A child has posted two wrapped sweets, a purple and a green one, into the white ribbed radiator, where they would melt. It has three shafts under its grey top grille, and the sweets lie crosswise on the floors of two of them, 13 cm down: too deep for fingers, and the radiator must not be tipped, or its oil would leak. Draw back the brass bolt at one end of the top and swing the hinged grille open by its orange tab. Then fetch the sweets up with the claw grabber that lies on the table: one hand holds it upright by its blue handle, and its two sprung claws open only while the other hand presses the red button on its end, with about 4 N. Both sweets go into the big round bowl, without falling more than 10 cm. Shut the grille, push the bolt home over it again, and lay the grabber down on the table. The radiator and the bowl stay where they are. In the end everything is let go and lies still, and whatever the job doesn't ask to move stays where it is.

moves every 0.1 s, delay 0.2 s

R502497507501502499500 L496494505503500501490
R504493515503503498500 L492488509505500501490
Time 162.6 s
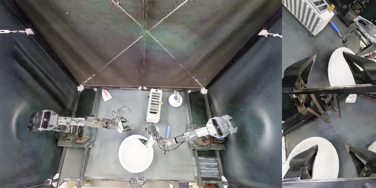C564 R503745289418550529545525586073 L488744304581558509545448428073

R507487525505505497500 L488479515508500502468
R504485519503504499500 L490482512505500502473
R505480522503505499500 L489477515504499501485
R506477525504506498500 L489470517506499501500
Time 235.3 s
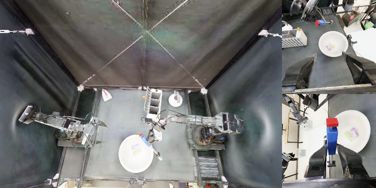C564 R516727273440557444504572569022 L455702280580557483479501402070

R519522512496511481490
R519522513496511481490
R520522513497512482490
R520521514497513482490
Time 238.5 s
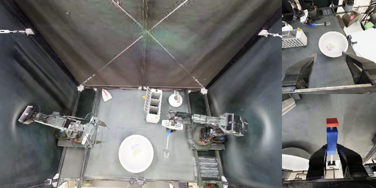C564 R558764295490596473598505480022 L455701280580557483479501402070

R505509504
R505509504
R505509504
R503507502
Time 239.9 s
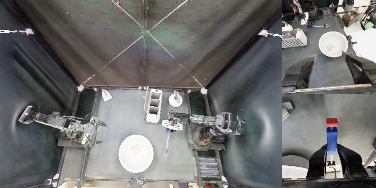C564 R561772297493597475597500476022 L455701280580557483479501402070

R500516500
R500513500
R500510500
R501509499
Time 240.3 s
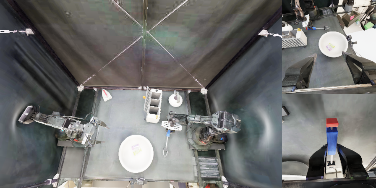C564 R561777297494597475597500475022 L455701280580557483479501402070

R501508499
R501509499
R500508499
R500505499
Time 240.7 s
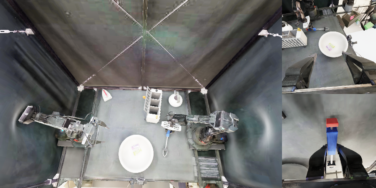C564 R561781297494597475597500475022 L455701280580557483479501402070

R501504499
R501502499
hold
hold
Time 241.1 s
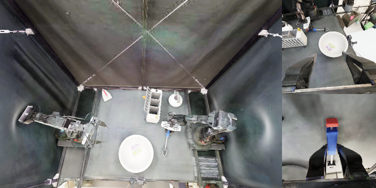C564 R561783297493597475597500475022 L455701280580557483479501402070

hold
hold
hold
hold
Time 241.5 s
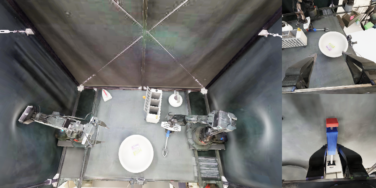C564 R561783297494597475597500475022 L455701280580557483479501402070

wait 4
R500500500500500500514
R500500500500500500505
hold
hold
hold
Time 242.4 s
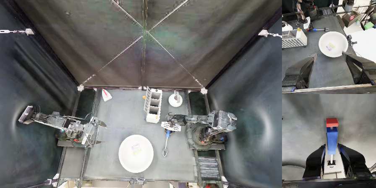C564 R561783297494597475597500475027 L455701280580557483479501402070

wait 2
R500493500500500500507
R500486500500500500507
R499468501501500501505
R495454502
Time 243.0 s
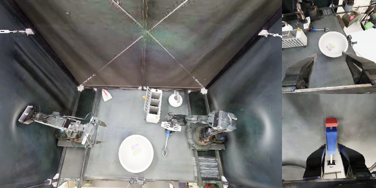C564 R561782297494597474597499475030 L455701280580557483479501402070

R488446506502496503500
R482445509502493504500
R472447516503488505500
R464449521504483507500
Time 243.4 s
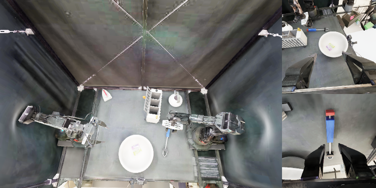C564 R560767297495597475598500479033 L455701280580557483479501402070

R460450525504480508500
R459452527504480507500
R459453528505480507500
R460453529506479507500
